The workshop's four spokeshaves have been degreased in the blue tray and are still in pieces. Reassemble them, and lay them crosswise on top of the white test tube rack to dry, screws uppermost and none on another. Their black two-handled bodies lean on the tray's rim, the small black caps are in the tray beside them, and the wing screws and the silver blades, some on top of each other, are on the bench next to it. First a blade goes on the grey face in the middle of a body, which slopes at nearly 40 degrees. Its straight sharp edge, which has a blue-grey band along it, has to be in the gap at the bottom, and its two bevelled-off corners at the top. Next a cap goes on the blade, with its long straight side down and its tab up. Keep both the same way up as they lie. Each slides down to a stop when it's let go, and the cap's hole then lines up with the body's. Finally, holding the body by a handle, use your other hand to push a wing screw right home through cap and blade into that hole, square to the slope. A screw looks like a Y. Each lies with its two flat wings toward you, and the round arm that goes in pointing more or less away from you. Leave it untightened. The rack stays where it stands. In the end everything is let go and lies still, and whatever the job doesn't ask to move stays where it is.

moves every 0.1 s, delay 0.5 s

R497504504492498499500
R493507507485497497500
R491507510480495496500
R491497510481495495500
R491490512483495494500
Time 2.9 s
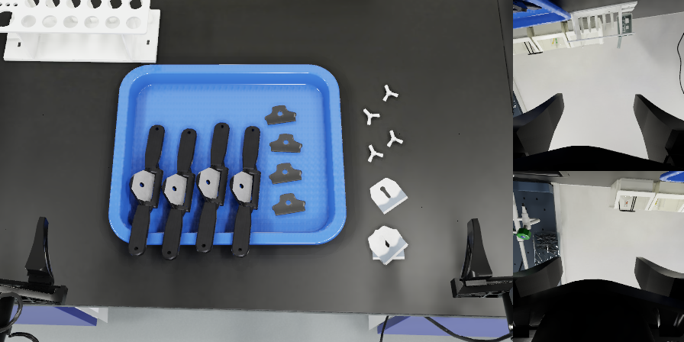C569 R575670302495502600400505495086 L426671302510503599401489511086

R491491513483495494500
R490492514483494493500
R490493514483494493500
R489494515482494493491
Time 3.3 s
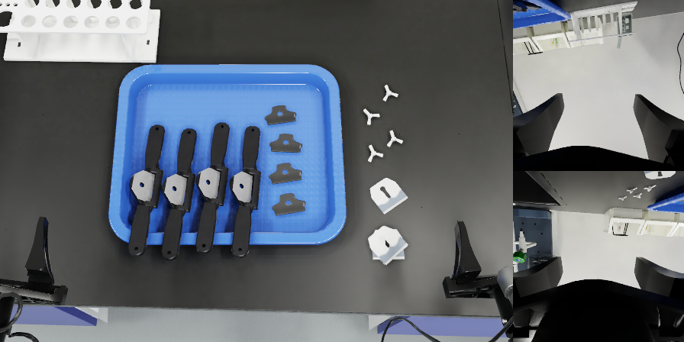C569 R573678304492523597401506490086 L426671302510503599401489511086

R489495516482494493491
R489496516482494493489
R489497516482493492493
R489498516482493492490
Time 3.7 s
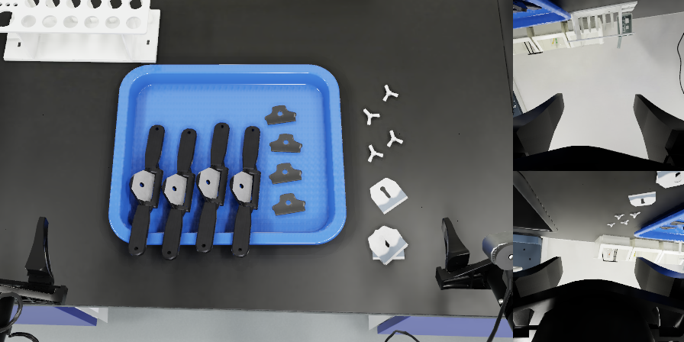C569 R570681306488547588402508482086 L426671302510503599401489511086

R488499516482493492492
R488499516482493493489
R488500516481492493493
R487501516481492492494
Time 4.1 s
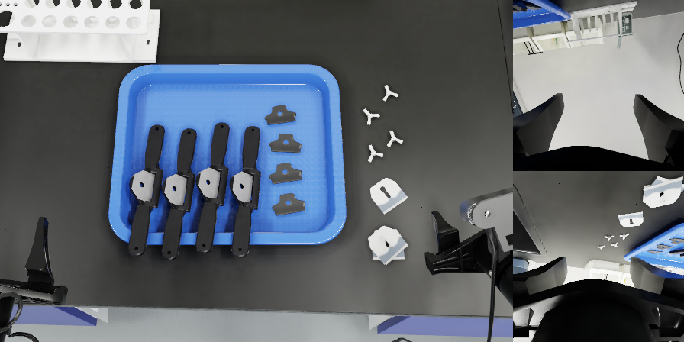C569 R566684310486568572404509473073 L426671302510503599401489511086

R487501515481492492500
R487502514481492492500
R488502513480491492500
R493497507487494494500
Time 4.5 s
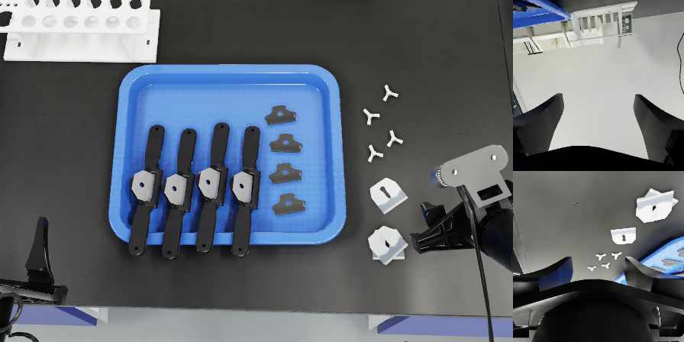C569 R563689314488584553407510464060 L426671302510503599401489511086

R494495505488494495500
R494494504488495496500
R494494504488494495500
R495492501490495496500
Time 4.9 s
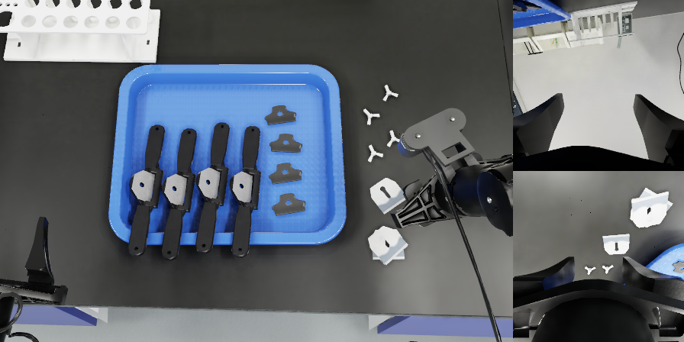C569 R558693319492595531411507455056 L426671302510503599401489511086

R496490499492496497500
R498489498493496497500
R498489498492496497500
R498489498492496497500
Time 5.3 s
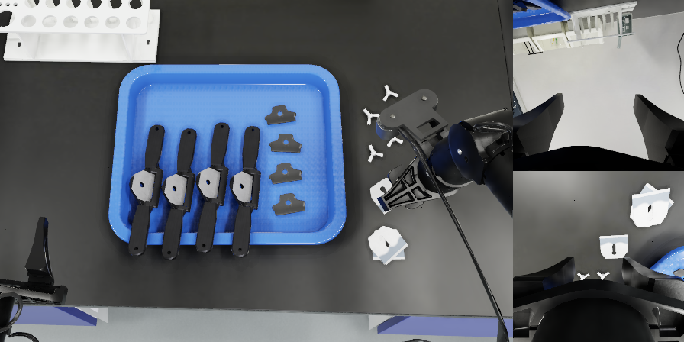C569 R555697323496598517414505449056 L426671302510503599401489511086

R498488498492496497500
R499486496494497498500
R501484494496497499500
R502482492497498499500
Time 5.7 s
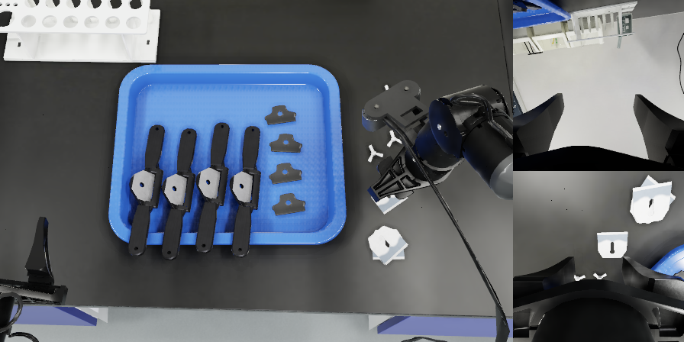C569 R553699326498600509416504446056 L426671302510503599401489511086

R502482492
R503481492
R503482492
R503484492
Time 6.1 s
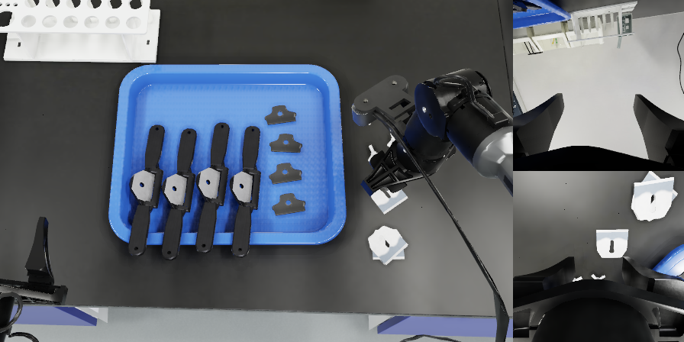C569 R552701327500600504417502444056 L426671302510503599401489511086

R503488492
R502492494
R501496496
R501499499
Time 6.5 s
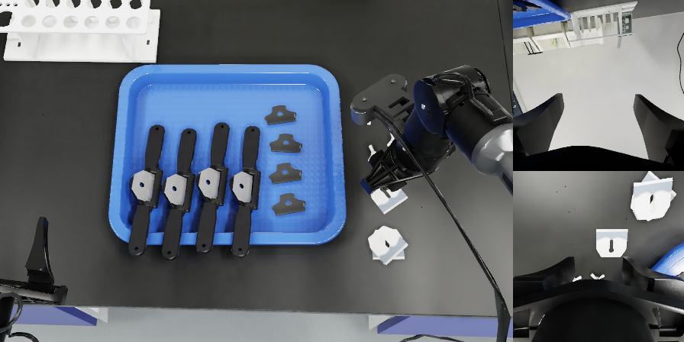C569 R551700327501600502417502444056 L426671302510503599401489511086

hold
hold
hold
R499503499
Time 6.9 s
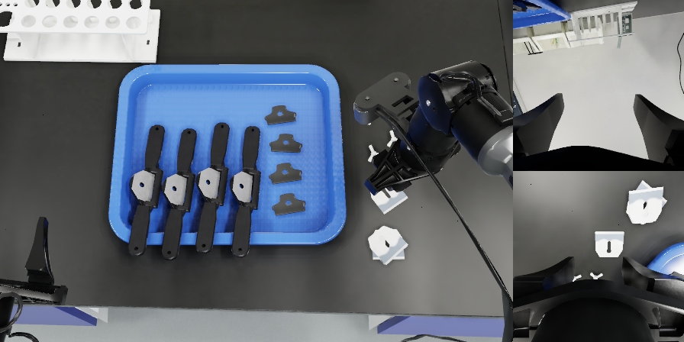C569 R552697326501600501418501443056 L426671302510503599401489511086

R497506498
R496507498
R496510497
R496512497
R497511497
R496511498
R496512497
R496512497
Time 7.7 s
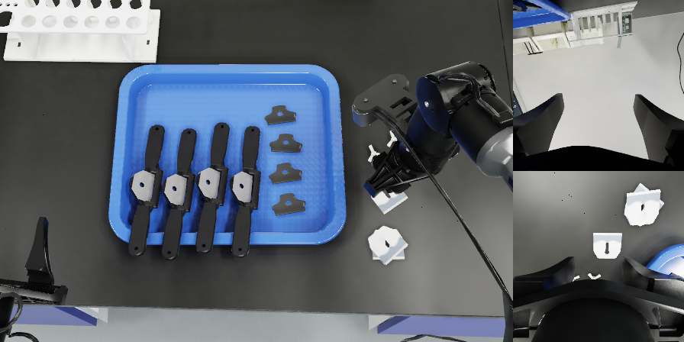C569 R551697325501600500418501442056 L426671302510503599401489511086

R496513497
R496513497
R497513497
R497513498
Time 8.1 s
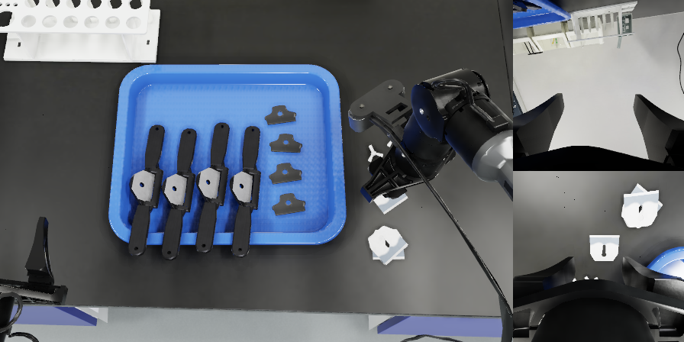C569 R550699324501600501418501442056 L426671302510503599401489511086

R497514498
R497514498
R498516498
R498517498
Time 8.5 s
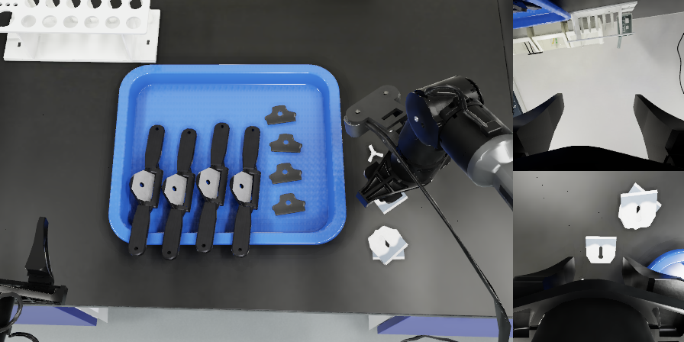C569 R550700323501600501419502442056 L426671302510503599401489511086

R498516498
R499515498
R499516499
R499515499
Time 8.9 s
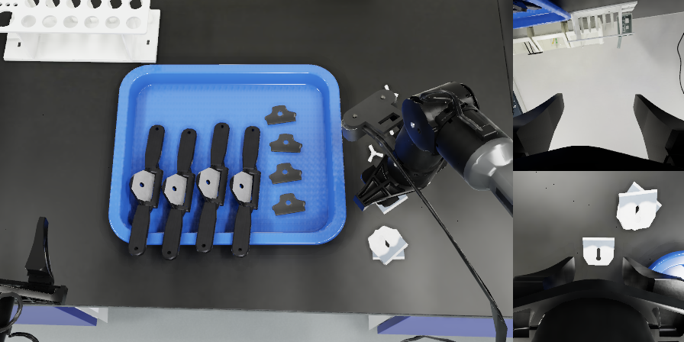C569 R549702322501600501419502442056 L426671302510503599401489511086

R499515499
R499514498
R499513498
R500513498
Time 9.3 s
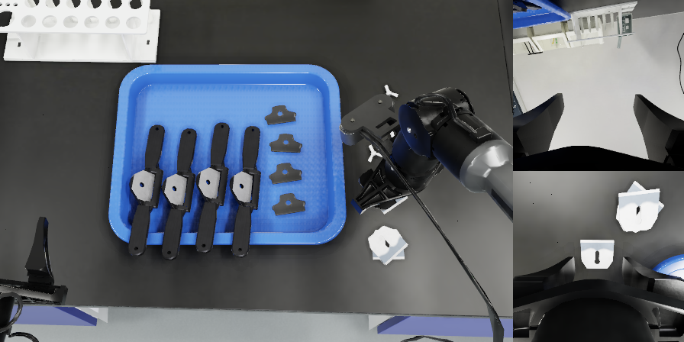C569 R549705322501600501419502442056 L426671302510503599401489511086

R500513499
R500513499
R500513499
R500513498
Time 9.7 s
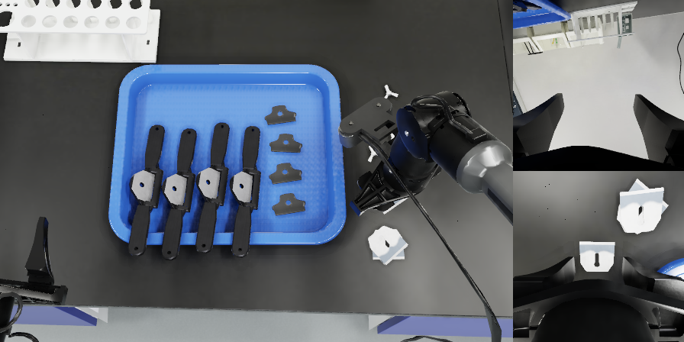C569 R548707322501600501419502442056 L426671302510503599401489511086

R500513498
R500514498
R500514498
R500513498
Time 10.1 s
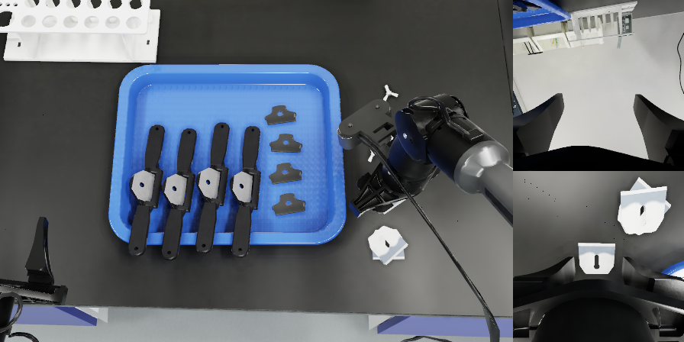C569 R548709322501600501419502442056 L426671302510503599401489511086

R500513499
R500513499
R500511498
R500510498
